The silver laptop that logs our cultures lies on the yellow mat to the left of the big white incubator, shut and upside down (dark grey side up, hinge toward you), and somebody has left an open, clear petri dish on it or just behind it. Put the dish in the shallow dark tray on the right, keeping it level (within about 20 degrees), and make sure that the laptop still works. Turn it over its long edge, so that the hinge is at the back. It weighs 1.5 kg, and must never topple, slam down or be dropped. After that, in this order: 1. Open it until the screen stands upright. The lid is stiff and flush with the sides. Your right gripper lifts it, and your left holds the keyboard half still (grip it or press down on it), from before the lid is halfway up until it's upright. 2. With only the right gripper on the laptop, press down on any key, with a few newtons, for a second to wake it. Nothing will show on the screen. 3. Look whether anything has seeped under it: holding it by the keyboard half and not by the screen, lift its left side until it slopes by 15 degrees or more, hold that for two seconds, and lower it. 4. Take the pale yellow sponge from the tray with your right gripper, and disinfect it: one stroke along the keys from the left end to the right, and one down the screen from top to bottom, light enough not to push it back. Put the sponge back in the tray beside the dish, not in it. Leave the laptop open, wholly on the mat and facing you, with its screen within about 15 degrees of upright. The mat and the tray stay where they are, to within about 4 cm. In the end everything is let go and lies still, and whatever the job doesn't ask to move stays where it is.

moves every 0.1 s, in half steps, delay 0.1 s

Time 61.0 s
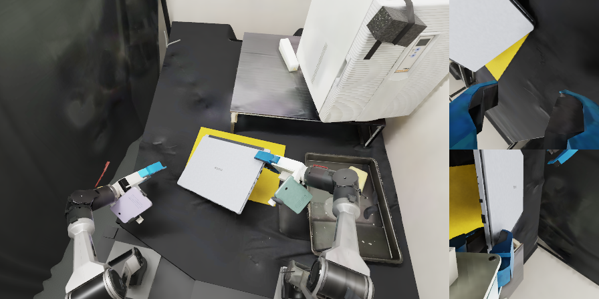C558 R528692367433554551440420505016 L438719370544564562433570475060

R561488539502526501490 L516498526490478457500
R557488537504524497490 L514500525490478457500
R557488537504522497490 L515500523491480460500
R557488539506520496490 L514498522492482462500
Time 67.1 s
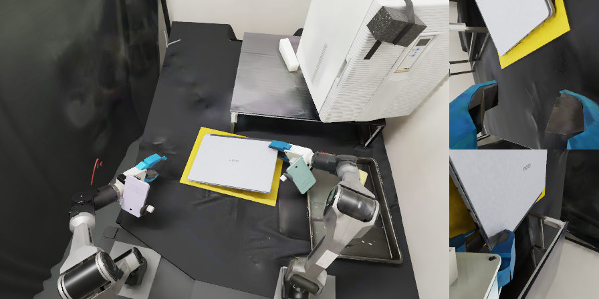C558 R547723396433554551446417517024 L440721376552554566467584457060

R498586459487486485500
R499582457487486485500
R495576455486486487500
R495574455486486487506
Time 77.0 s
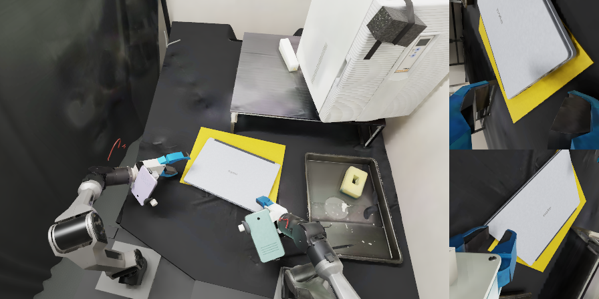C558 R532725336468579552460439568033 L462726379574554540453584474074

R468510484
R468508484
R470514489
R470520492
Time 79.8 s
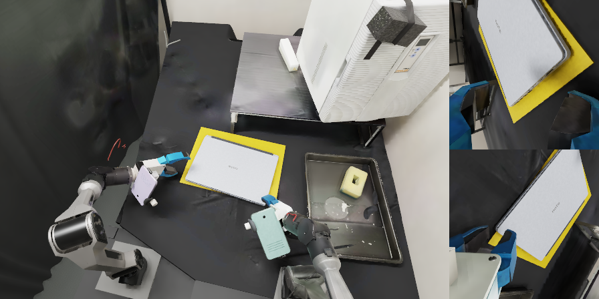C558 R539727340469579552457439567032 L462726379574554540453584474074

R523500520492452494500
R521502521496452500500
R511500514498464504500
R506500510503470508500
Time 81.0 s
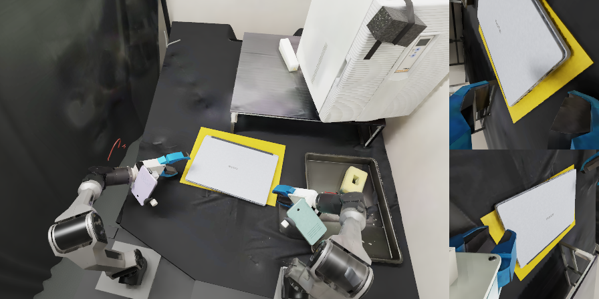C558 R549727348444573538438432540032 L462726379574554540453584474074

R492496498503494508500
R490496497499496506500
R488498496
R489498495
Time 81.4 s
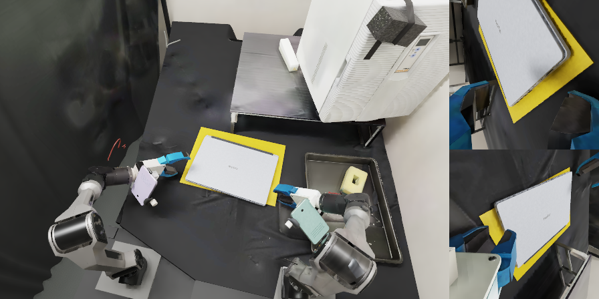C558 R549726349441571538439430536032 L462726379574554540453584474074

R489500495
R491500496
R495500497
hold
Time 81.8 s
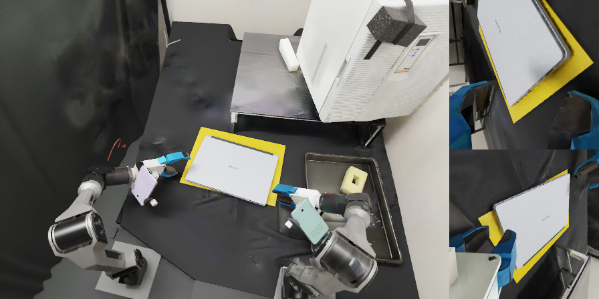C558 R548726349439570537440429537032 L462726379574554540453584474074

hold
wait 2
R493504501503500504500
R487510500504500506500
R487510500
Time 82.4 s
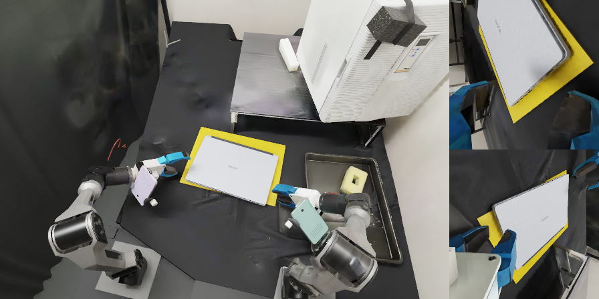C558 R547726349438569537441428536032 L462726379574554540453584474074

R487512498503500504500
R491514500503502504500
R491516500503502504500
R491516500503502504500
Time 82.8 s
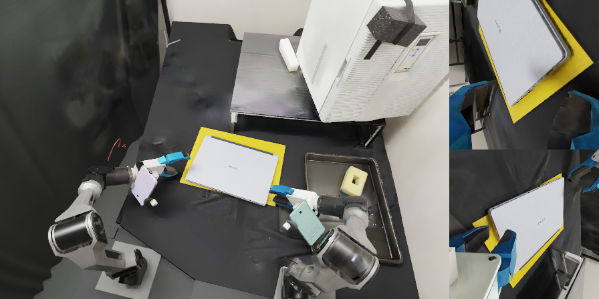C558 R545727349435566538444425534032 L462726379574554540453584474074

R490518502505502504500
R495514502
R500512500
R504508500
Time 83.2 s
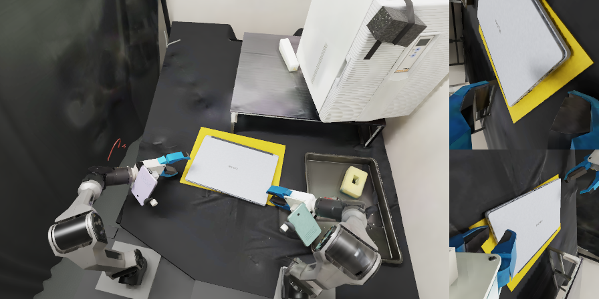C558 R543728349433563540446422532032 L462726379574554540453584474074

R505508498
R504508497
R504508497
R503506499
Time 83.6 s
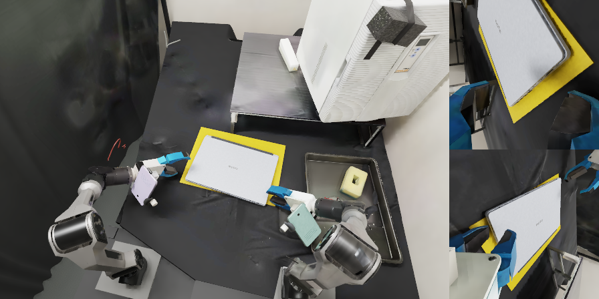C558 R543729349433563540446422532032 L462726379574554540453584474074

R503504499
hold
hold
R496502500498500499517 L511506501500504500500
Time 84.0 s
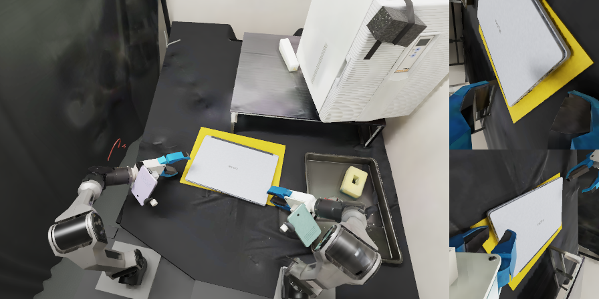C558 R543729349434563540446423533032 L462726379574554540453584474074

R490502502498498499517 L520510501500508500500
R485502504500500500509 L526514502500510500500
R479498505 L529518505498510499500
R477496506 L525516503498508499500
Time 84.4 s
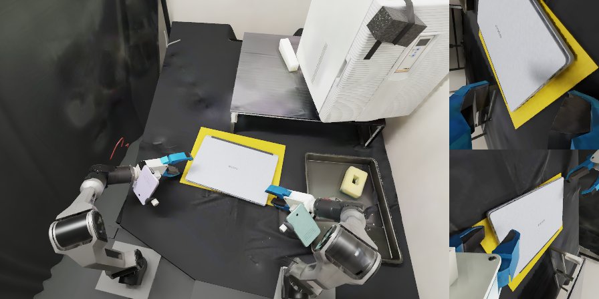C558 R542730349434564540445423533049 L465727379575554537451584476074

R476492508 L521514503
R475492510 L516510503
R477492511 L513510504
R478494509 L512512504
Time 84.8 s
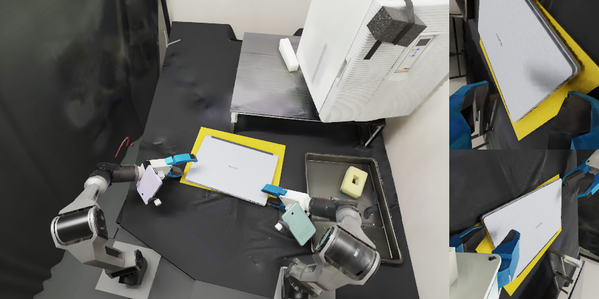C558 R539730350434564540445423533049 L469728378577554534451584478074

R476492508 L511514501
R475490506 L506514501
R477488502 L512514495
R478486500499496506500 L518514491
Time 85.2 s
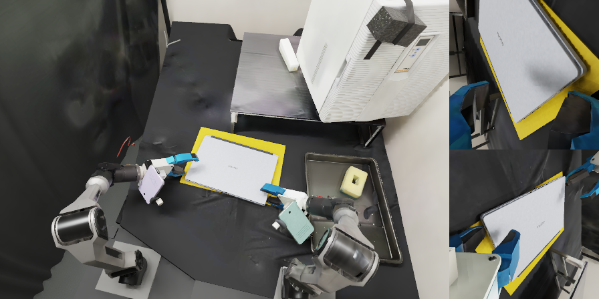C558 R539731351436566540444425534049 L469728379577554535451584479074

R478486500501496507500 L518514491
R478486500501496507500 L521514490
R478486500502496505500 L525514486
R478486500502496505500 L523514485
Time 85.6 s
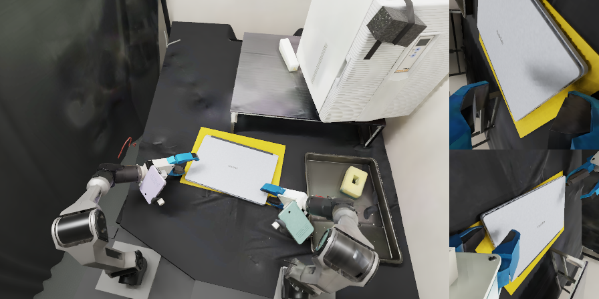C558 R539731351437566540444425534049 L470728380575554537450584479074

R478486500502496505500 L523514485495502497500
R480486499501496507500 L522514482493504496500
R480486499501496507500 L523514480493504496500
R480486499501496507500 L522514482494504495500
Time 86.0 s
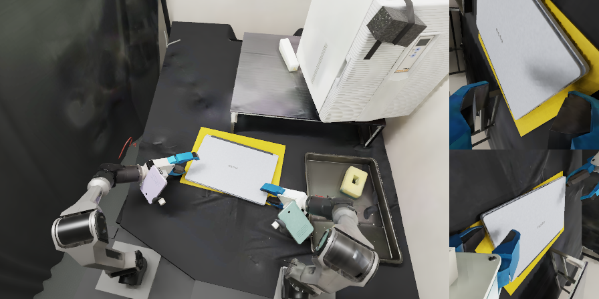C558 R539731351437566540443425534050 L470728381575555538449584479075

R480486499501496507500 L523514480494504495500
R481486497502496505500 L523514480494504495500
R481488497501496507500 L520512481493504496500
R481488497499498506500 L521512479493504496500
R481488497499496506500 L521512479493504496500
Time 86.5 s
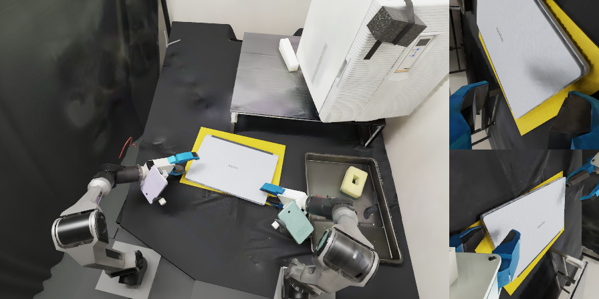C558 R539731351437566540443425534050 L470727381575554539450584479075

R483488498499498506500 L520514478493504496500
R483488498502496505500 L520514478493506496500
R483488498502496505500 L520512477491506496500
R481488497502496505500 L520512477491506496500
R484488497502496505500 L520512477491506496500
R484488497501496507500 L520512477493506496500
R480484499501496507500 L522512477493506496500
R476482499502496505500 L520514477493506496500
R476480499502496505500 L520514477491506496500
R476476499502496505500 L520514477493506496500
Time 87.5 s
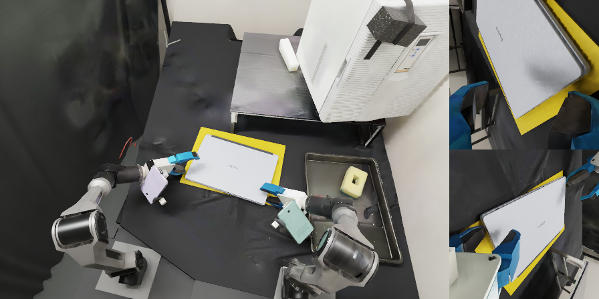C558 R539731351437566540443425534050 L470727381574554539450584479075

R476474499501496507500 L520512477491506496500
R476472499501496507500 L520512477493506496500
R474468498503496508500 L520512477493506496500
R474466498503494508500 L520512477493506496500
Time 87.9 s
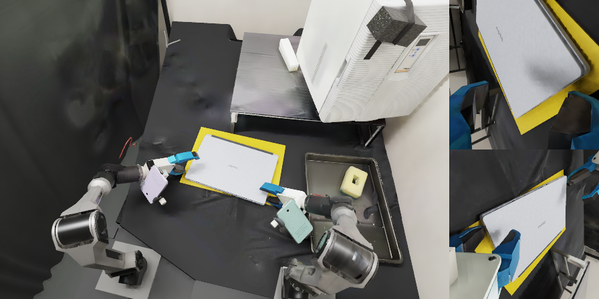C558 R539731352438567540443426536050 L470727381574554539450584479075

R472462497503494508500 L520512478493506496500
R471460499505494509500 L520512477493506496500
R471458499505494509500 L520512477493506496500
R470456498505492509500 L520512477493506496500
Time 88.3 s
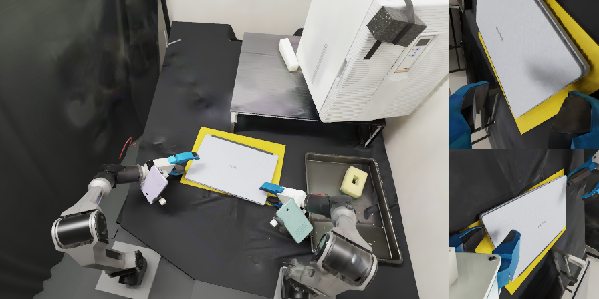C558 R539731352438568540443426537051 L470727381574554539450584479075

R469452500505492509500 L520512477493506496500
R469450500505492509500 L520512477493506496500
R471450499505494509500 L520512477491506496500
R474448498506494510500 L520512477491506496500
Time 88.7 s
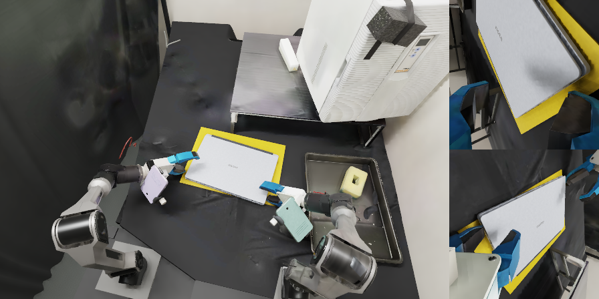C558 R538729352438568540443427537051 L469727382574554540450584479075

R474446498506494510500 L520512477491506496500
R474444498506494510500 L520512477491506496500
R474446498506494510500 L520512477491506496500
R473448496505494509500 L520512477493506496500
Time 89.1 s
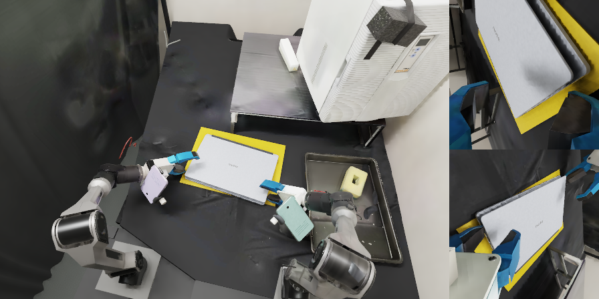C558 R538726352439568540442427537051 L469727382574554540450584479075

R473454496505494509500 L520512477493506496500
R473458496504494511500 L520512477493506496500
R473464496505492509500 L520512477491506496500
R473464496505492509500 L520512477491506496500
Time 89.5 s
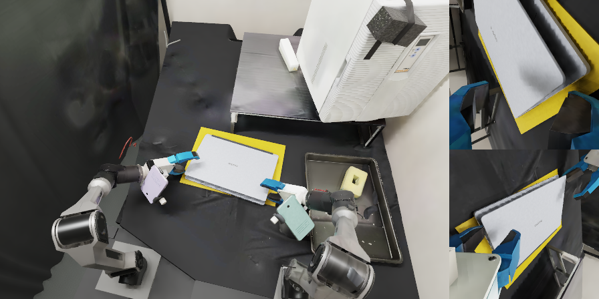C558 R538724352439568540443427537051 L469727382574554540450584479075

R473466496505492509500 L521512475493506496500
R473466496504494511500 L520512477493506496500
R475470497504494511500 L520512477493506496500
R475470497504494511500 L520512477493506496500
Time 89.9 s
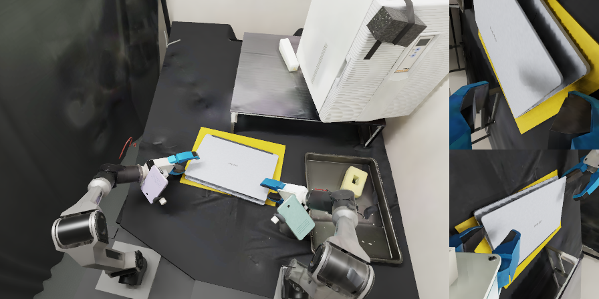C558 R538724352439568540442427536051 L469727382574554540450584479075

R473470496504494511500 L520512477493506496500
R474474494502494510500 L521512475491506496500
R474474494502494510500 L520512477491506496500
R474474494502494510500 L520512477493506496500
R474474494502494510500 L520512477493506496500
R474474494502494510500 L520512477491506496500
R474474494502494510500 L521512475491506496500
R474476494502494510500 L521512475493506496500
R474476494502494510500 L520512477493506496500
R474476494502494510500 L520512477493506496500
